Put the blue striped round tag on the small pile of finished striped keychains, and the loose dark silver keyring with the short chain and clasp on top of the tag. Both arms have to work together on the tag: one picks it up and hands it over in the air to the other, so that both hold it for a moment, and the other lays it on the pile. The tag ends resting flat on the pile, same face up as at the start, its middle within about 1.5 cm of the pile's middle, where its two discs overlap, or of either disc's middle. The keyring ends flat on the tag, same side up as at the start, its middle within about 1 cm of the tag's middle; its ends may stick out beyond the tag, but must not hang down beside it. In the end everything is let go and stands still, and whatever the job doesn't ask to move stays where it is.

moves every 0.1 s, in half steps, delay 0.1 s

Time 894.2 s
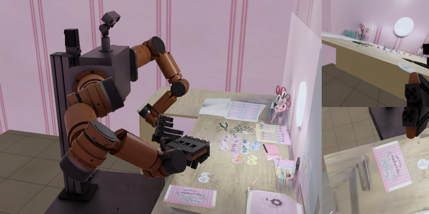C520 R524681567486597518405491471050e455605472 L527705684590539482524421444035e530654757 E500537

L500510500491502485500
L500510500489502486500
L498508500492502487500
L498508500494502487500e481526521
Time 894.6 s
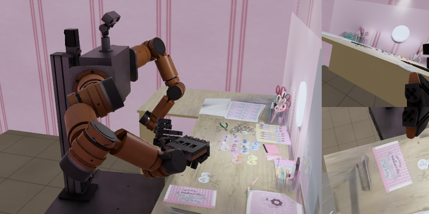C520 R524681567486597518405491471050e455605472 L527707684594528478513415449035e524660759 E500537

L500506500492502489500e479526522
L503508504494500491500
L500506502494502491500
L498506500494502491500
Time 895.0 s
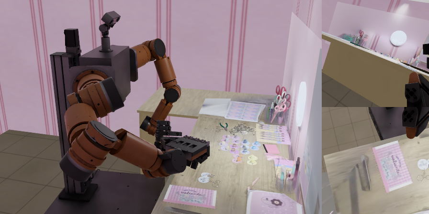C520 R524681567486597518405491471050e455605472 L527708684595519476505411454035e519665762 E500537

L498504500494500491500
L498502500497500494500
L500504500497502494500
L500504500495502493500
